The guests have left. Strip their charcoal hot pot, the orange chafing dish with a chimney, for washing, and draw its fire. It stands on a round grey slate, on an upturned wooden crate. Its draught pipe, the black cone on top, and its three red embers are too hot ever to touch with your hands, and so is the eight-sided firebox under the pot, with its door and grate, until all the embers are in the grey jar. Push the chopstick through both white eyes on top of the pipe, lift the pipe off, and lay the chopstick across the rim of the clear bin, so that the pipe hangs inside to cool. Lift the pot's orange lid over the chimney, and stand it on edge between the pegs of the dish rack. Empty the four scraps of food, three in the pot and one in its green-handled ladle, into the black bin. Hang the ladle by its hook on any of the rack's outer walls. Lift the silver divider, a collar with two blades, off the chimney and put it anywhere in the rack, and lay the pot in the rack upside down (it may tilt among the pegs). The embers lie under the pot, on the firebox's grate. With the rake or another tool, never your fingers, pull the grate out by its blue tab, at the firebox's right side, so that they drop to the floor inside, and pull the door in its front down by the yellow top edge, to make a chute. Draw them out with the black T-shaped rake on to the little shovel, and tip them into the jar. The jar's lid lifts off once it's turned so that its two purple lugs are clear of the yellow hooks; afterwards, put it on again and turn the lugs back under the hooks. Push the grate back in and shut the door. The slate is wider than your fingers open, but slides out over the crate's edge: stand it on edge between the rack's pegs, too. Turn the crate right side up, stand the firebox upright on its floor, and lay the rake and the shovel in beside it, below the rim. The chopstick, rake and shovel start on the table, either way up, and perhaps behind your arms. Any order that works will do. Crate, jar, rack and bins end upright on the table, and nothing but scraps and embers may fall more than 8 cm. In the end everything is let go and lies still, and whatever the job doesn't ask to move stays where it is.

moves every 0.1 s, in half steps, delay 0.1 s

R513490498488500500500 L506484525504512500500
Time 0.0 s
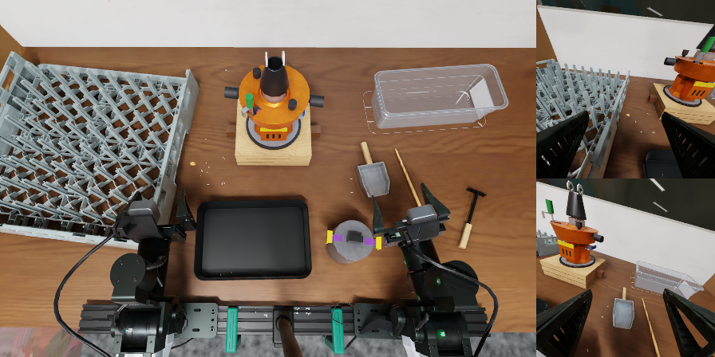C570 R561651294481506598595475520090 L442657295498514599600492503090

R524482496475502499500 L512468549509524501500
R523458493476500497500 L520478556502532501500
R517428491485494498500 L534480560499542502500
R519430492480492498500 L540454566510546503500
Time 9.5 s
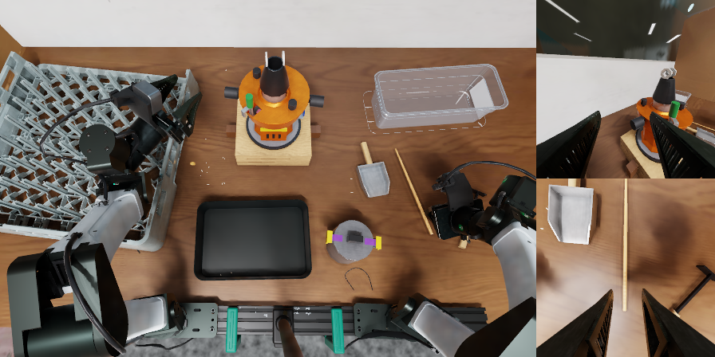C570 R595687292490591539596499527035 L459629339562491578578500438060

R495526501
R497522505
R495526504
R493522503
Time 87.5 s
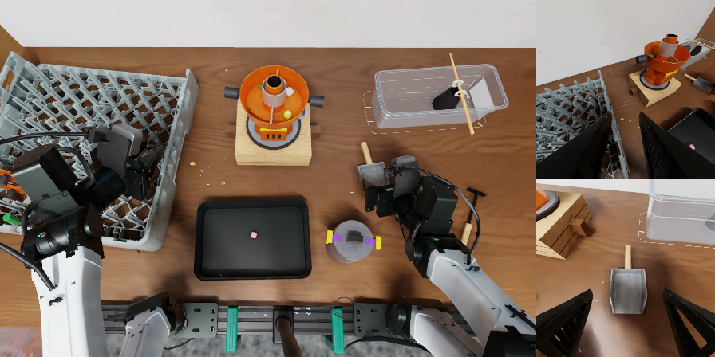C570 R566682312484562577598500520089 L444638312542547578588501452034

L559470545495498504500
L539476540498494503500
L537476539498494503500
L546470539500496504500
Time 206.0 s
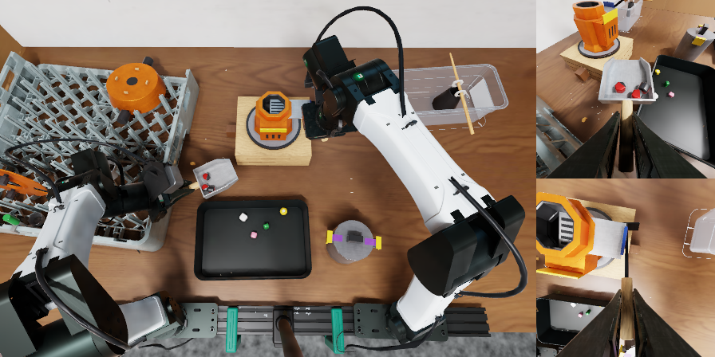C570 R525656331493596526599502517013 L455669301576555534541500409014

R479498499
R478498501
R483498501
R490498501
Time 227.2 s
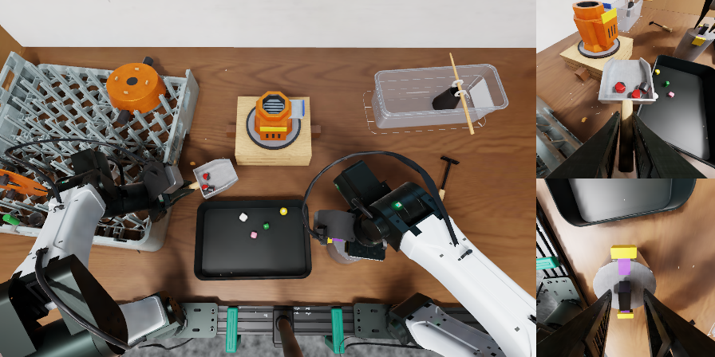C570 R543672274500600500512500599039 L455669301576555534541500409014

hold
hold
hold
hold
R500498500500498500477
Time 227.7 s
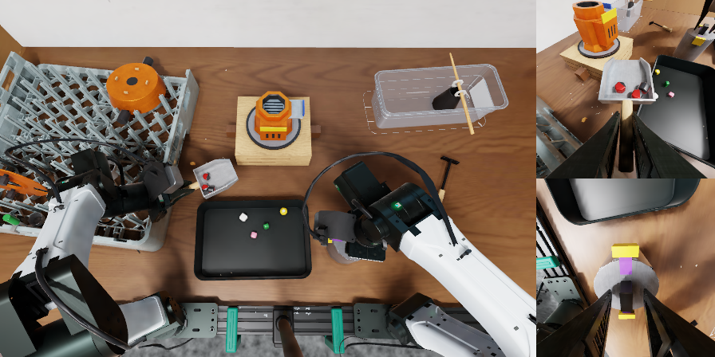C570 R543672274501600499513501599039 L455669301576555534541500409014

R500498500500498500477
R500498500500498500489
hold
hold
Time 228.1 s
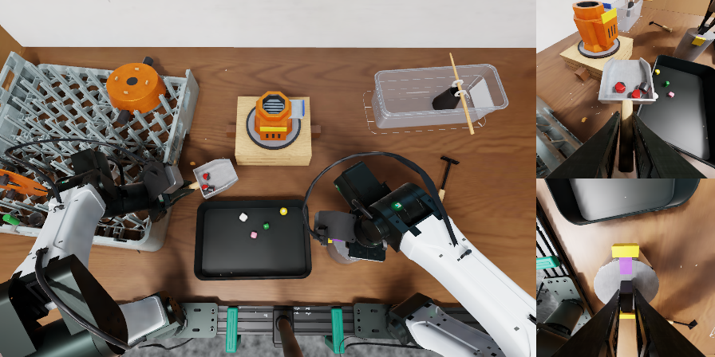C570 R543672274501600499513500599017 L455669301576555534541500409014

hold
R499500502499530502500
R499500502499560502500
R499498502499584502500
R500500500499598502500
R499500502499604502500
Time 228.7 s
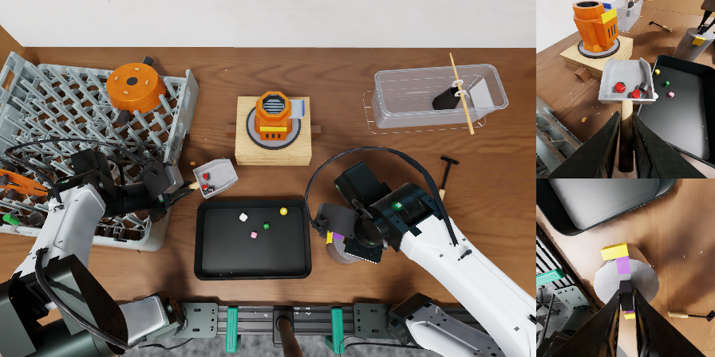C570 R544672274500600499537500593017 L455669301576555534541500409014

R500500500499608502500
R500500500499610502500
R500500500499612502500
R500500500497582501500
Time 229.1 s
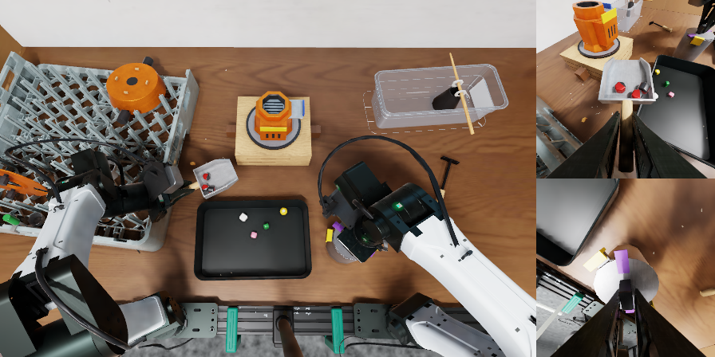C570 R544672274500600500577500563017 L455669301576555534541500409014

R500500500497552501500
R499500502500526500500
R499500502500514500500
R499500502500510500500
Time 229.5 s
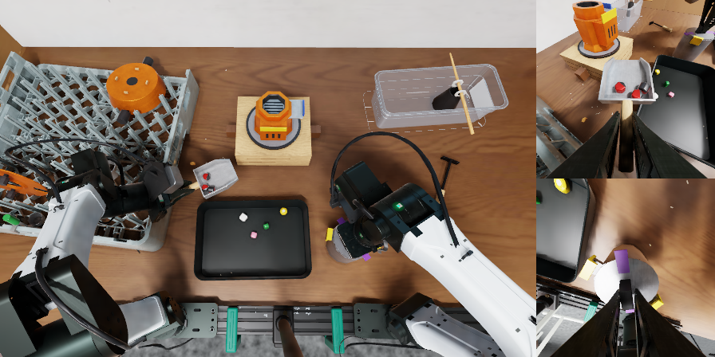C570 R544672274500600500591500542017 L455669301576555534541500409014

R500500500498506499500
R500500500
hold
hold
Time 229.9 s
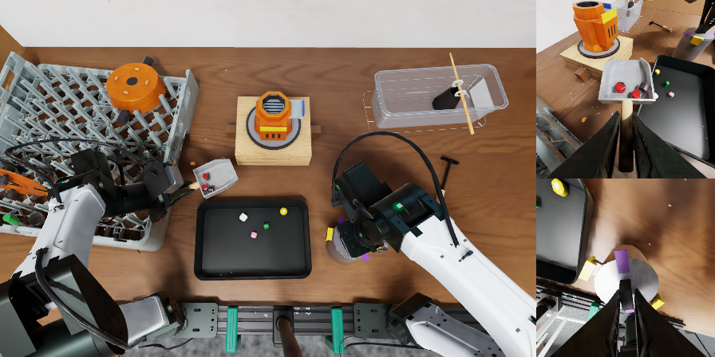C570 R544672274500600500592500539017 L455669301576555534541500409014

R498500503500500500483
R498500503500500500483
R499500502500500500487
R499500502500500500487
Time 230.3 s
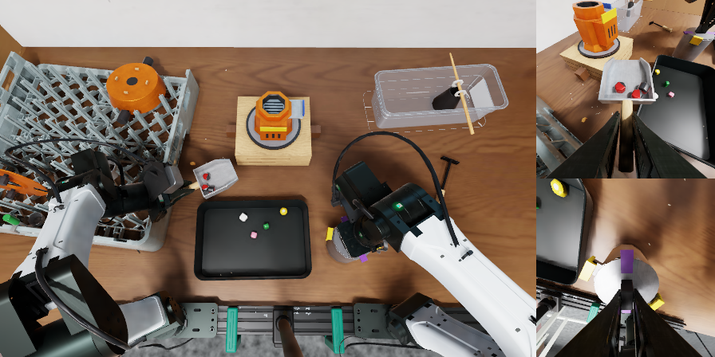C570 R544672274500600500592500539014 L455669301576555534541500409014

R499500502500500500487
R499488502507500504490
R499474502514498508490
R498460503521498512490
R498452503526500515490
R499440502533498520490
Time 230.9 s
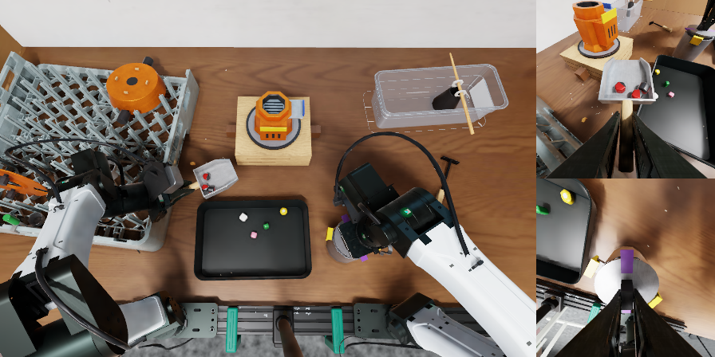C570 R544669274496600505592501538014 L455669301576555534541500409014

R501432498538500523490
R517438503534508521490
R534452506526518515490
R552474515515530507490
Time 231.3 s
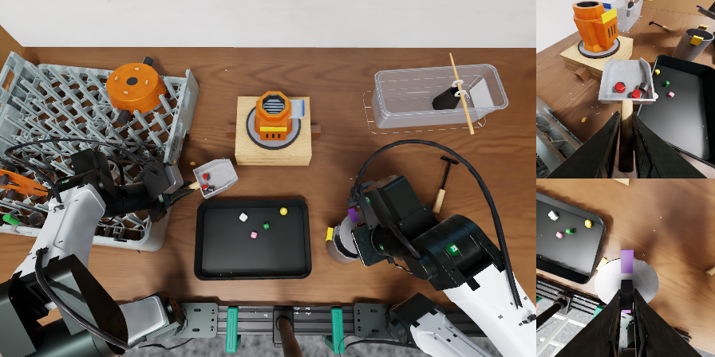C570 R546660274486596523593505536014 L455669301576555534541500409014

R562486521508536502490
R569492521503542502490
R572494520503542502490
R573494514504542500490
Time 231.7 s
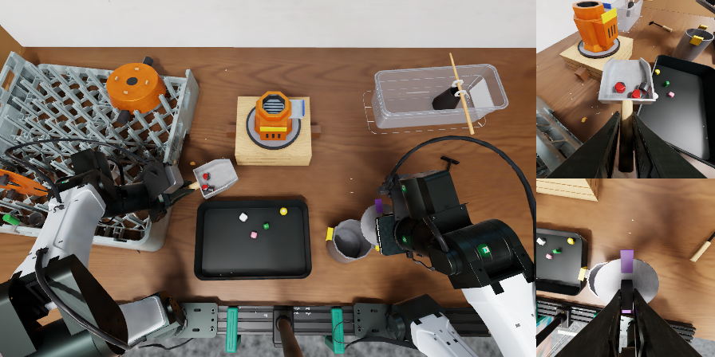C570 R557658278492595529599505513014 L455669301576555534541500409014

R572494508504542500490
R572494504504542500490
R574494500504542500490
R575494496504542500490
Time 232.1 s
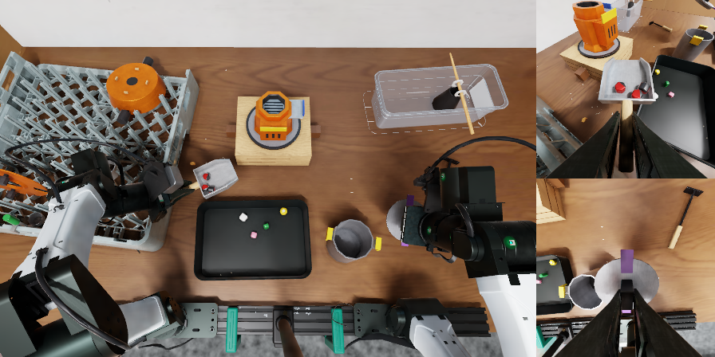C570 R570658280500595530599505485014 L455669301576555534541500409014

R572494492504542500490
R567494486504538500490
R556494485503532499490
R545494487503524499490
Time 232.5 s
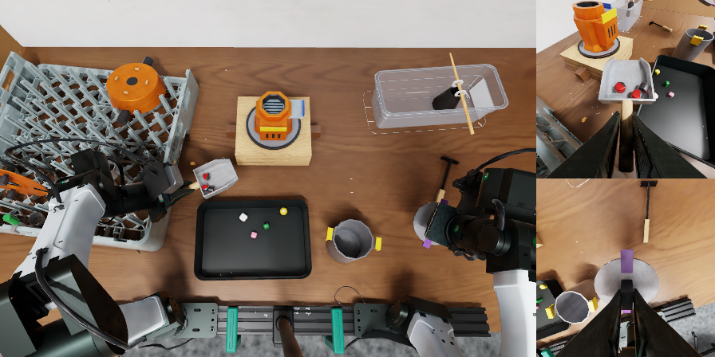C570 R583658277508595529591505459014 L455669301576555534541500409014

R526494492504514498490
R520494493504510498490
R520492493505510499490
R523492493505512499490
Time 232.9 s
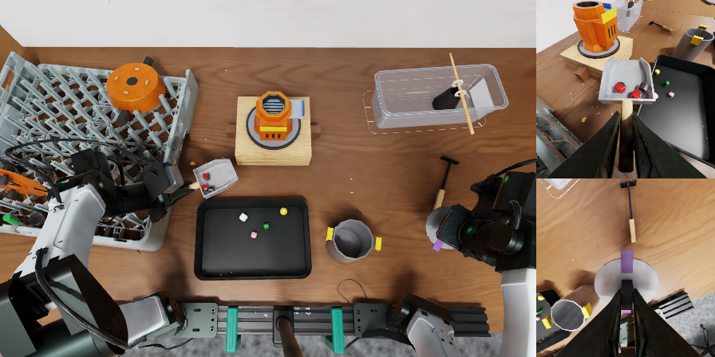C570 R588658276511595528586505449014 L455669301576555534541500409014

R519492495504510498490
R515492498504508498490
R515492498504508498490
R518492497504508498490
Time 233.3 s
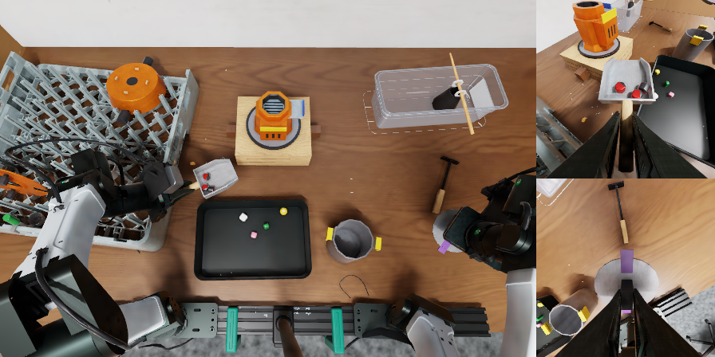C570 R591658274513596527582505443014 L455669301576555534541500409014

R517492499505508499490
R511490502507504497490
R504490505507500497490
R503490507507498497490
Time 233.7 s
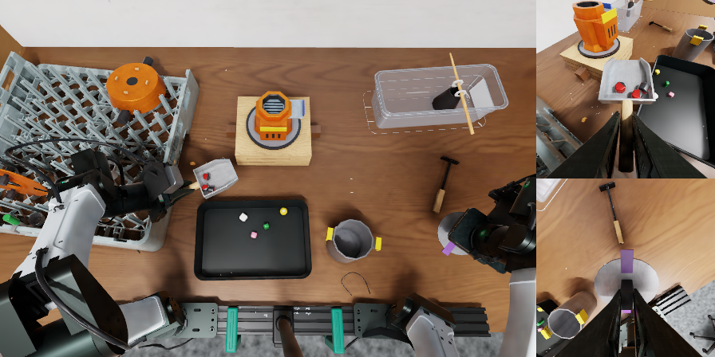C570 R593659273514596525579505439014 L455669301576555534541500409014

R501490505507498497490
R501490505507498497490
R501490505507498497490
R501492503
R501494503
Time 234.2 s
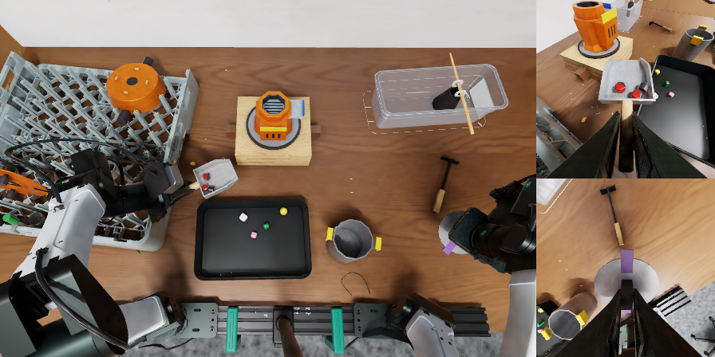C570 R594658273515595527579505439014 L455669301576555534541500409014

R502496501
hold
hold
hold
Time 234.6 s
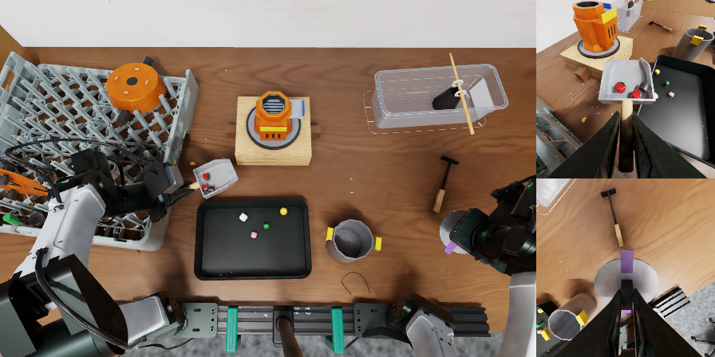C570 R594658273515595528580505440014 L455669301576555534541500409014

hold
L524504484497502501490
L548508466495506501490
L569510451493508503490
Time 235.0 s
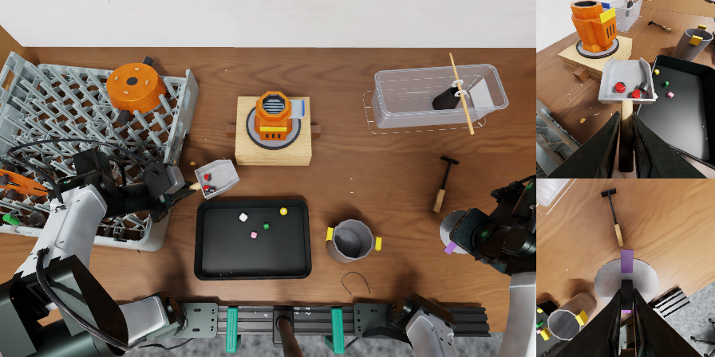C570 R594658273515595528580505440014 L457670300577555532539499408014

L570502449493506503490
L569498451493502503490
L555498458492500502490
L555500458489498503490
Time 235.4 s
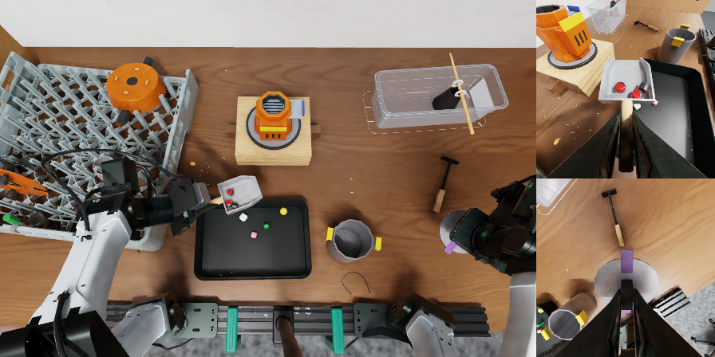C570 R594657274515595528580505440014 L469669292578556527532501405014

L560502459489498503490
L553502462491498504490
L551502461489496503490
L556504461489494503490
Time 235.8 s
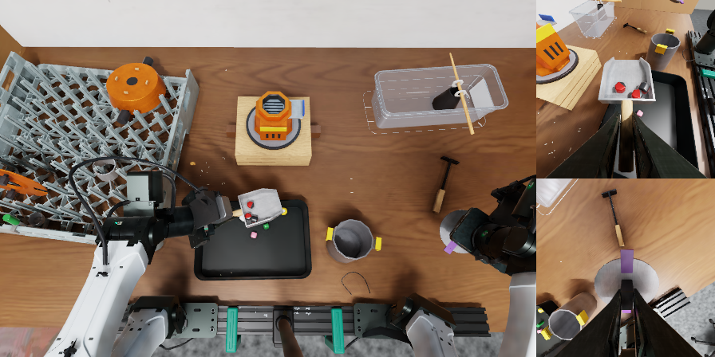C570 R594657274515595528580505440014 L480668285579557523527501404014

L549504464491494504490
L548504466488492504490
L553506466490492505490
L547506472492492505490
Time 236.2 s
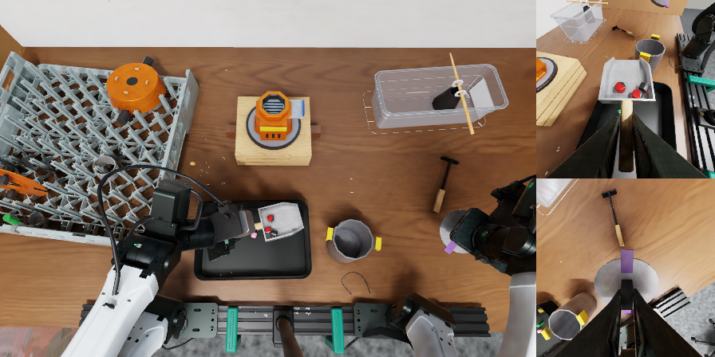C570 R594657274515595528580505440014 L491666278580557518522500402014

L546504474492488505490
L547504477494488506490
L546504478496488507490
L538502488496486507490
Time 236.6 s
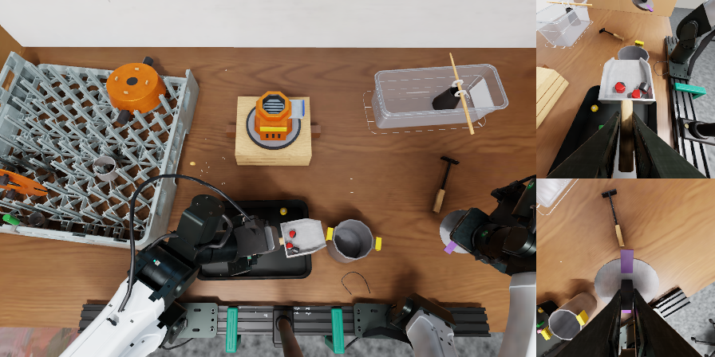C570 R594657274515595528580505440014 L502666270580558513517498401014

L529502499499486506490
L524498507500486504490
L522494511502486504490
L521486512504488500490
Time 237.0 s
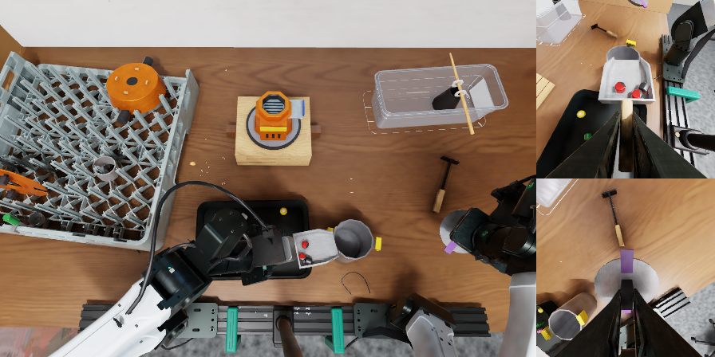C570 R594657274515595528580505440014 L508667265579561511517495402014

L520480517507490500490
L519478519508490498490
L522474518509492496490
L515468518510492495490
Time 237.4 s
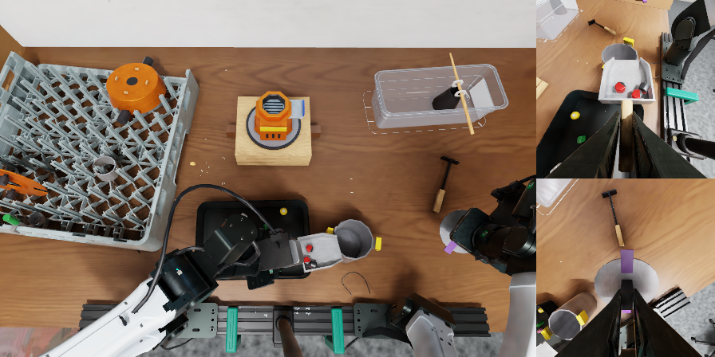C570 R594657274515595528580505440014 L510668264577562510518494402014

L507466520510494495490
L505466522511494493490
L505466522511494493490
L505468519510494495490
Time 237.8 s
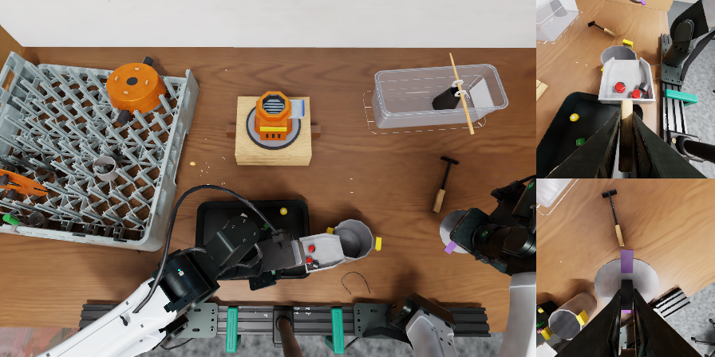C570 R594657274515595528580505440014 L511667264578562511518494402014

L506470517510494495490
L505470519510494495490
L504470521510494495490
L503476518509494496490
L503486511505496499490
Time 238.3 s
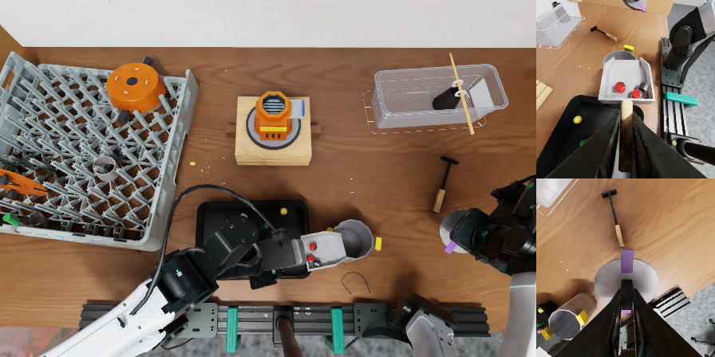C570 R594657274515595528580505440014 L511665265579560512518496402014

L500494507
L500498504
hold
hold
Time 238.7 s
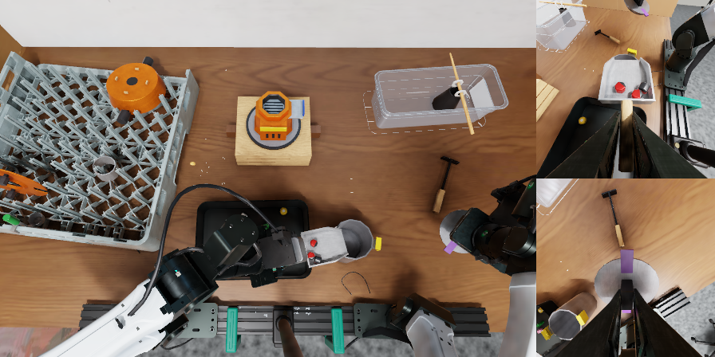C570 R594657274515595528580505440014 L511664266579560515520498402014

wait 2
L520506510500500504490
L538512518499500509490
L539514516496500519490
L531516507491500527490
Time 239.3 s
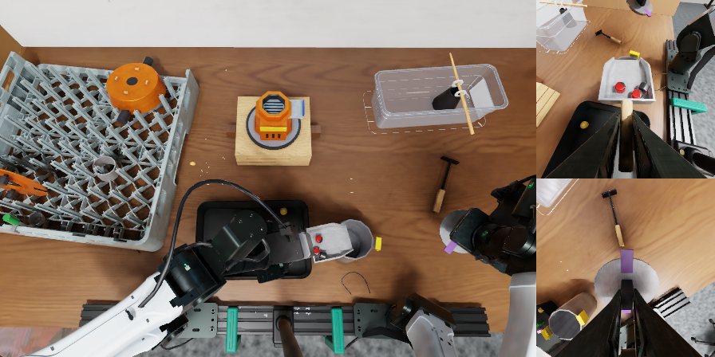C570 R594657274515595528580505440014 L515664268577562515520499402014

L523508504491498530490
L525504505494498529490
L519506507494498529490
L515508507494498529490
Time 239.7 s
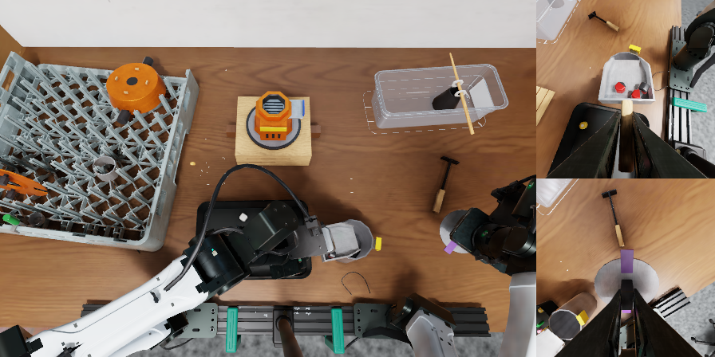C570 R594657274515595528580505440014 L519664269566574511519498402014

L511510504496498530490
L511510502496498530490
L511506502495498527490
L508504502496498526490
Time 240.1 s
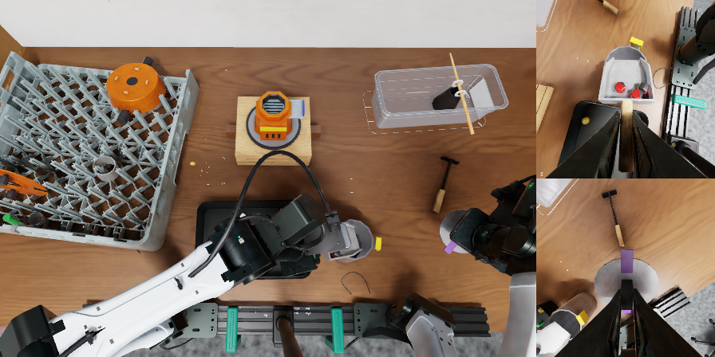C570 R594657274515595528580505440014 L522663269554584509520498402014

L506502501496498523490
L506504501496498523490
L504504500496500523490
L504506500496500523490
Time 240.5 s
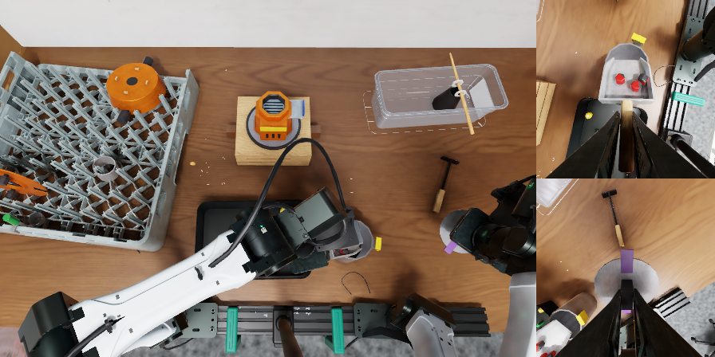C570 R594657274515595528580505440014 L523661270543590507520498402014

L505504499496500523490
L507506500496500523490
L507506500495500525490
L507508500495498525490
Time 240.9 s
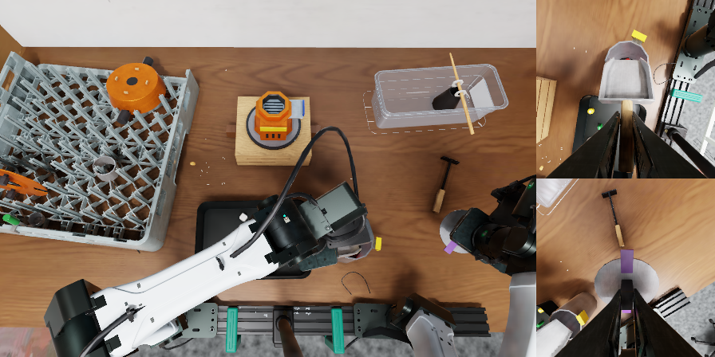C570 R594657274515595528580505440014 L524659270533594505520498402014

L507508500495498525490
L507508500496498526490
L505508499496500526490
L507508500496500526490
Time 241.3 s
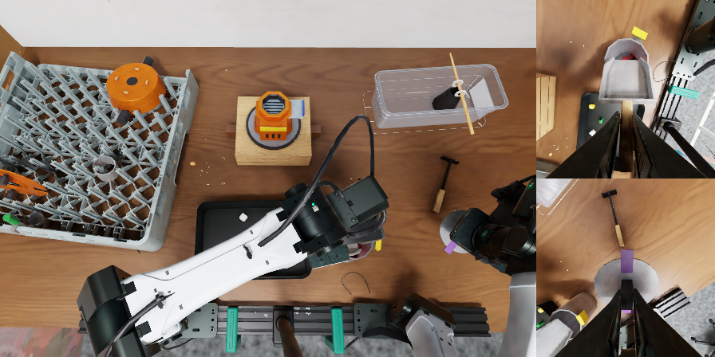C570 R594657274515595528580505440014 L526658271522597502521497402014

L507506500495500527490
L511506502493498531490
L512506500494498534490
L513506501494498534490
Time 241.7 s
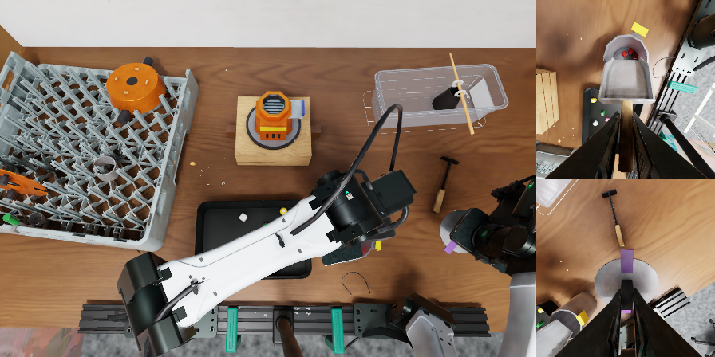C570 R594657274515595528580505440014 L528655271509600498521497402014

L509512501497500524490
L504516500499500513490
L498518499501500510490
L499516497500500507490
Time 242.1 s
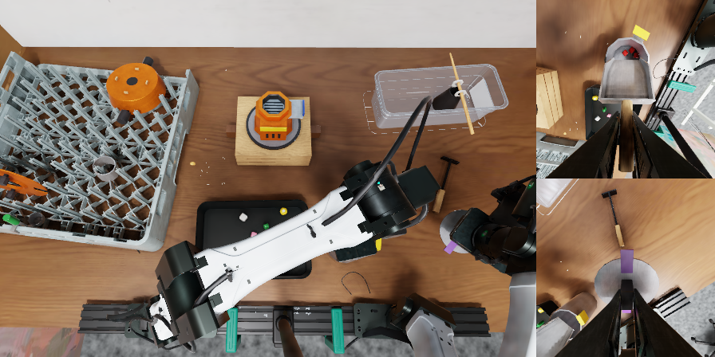C570 R594657274515595528580505440014 L531654272501600498521497402014

L498518496499500509490
L494520494498500511490
L494520494498500511490
L494520494497500510490
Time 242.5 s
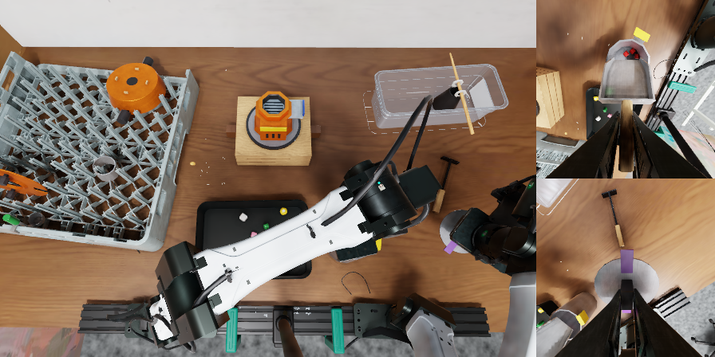C570 R594657274515595528580505440014 L531654272502600498521498402014

L494520494497500510490
L496518495498500508490
L495512497
L495506497
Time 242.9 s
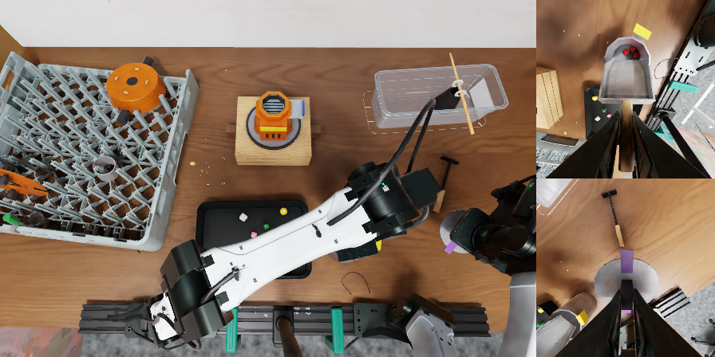C570 R594657274515595528580505440014 L531656272499600498521498402014

L494504499
L497504498
L497504498
L497504498
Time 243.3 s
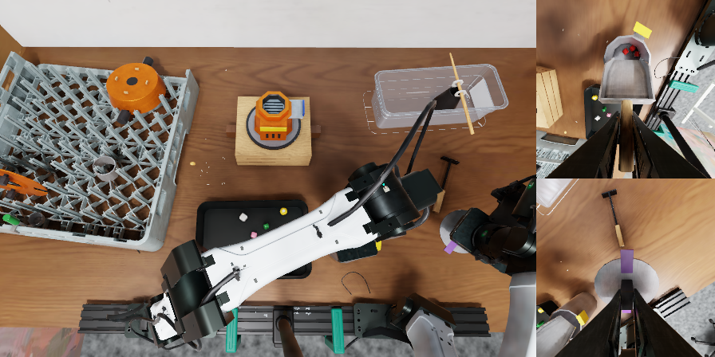C570 R594657274515595528580505440014 L531656272498600498521498402014

L498504499
L498504499
L498504499
L498504499
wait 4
L480484498501500482490
L461466495503500467490
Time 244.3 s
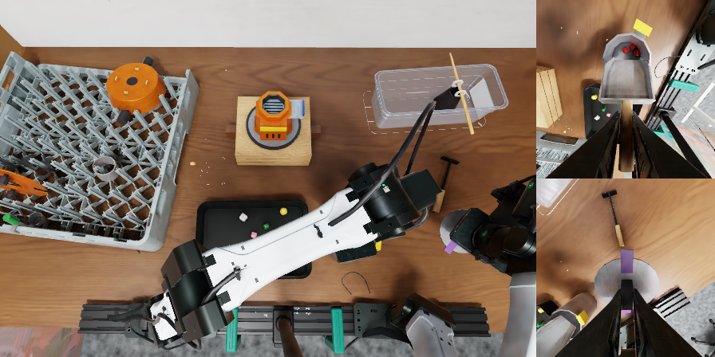C570 R594657274515595528580505440014 L530657271497600497521498402014

L443446489508500451490
L438434486509502442490
L443450487509502442490
L445472483509504447490
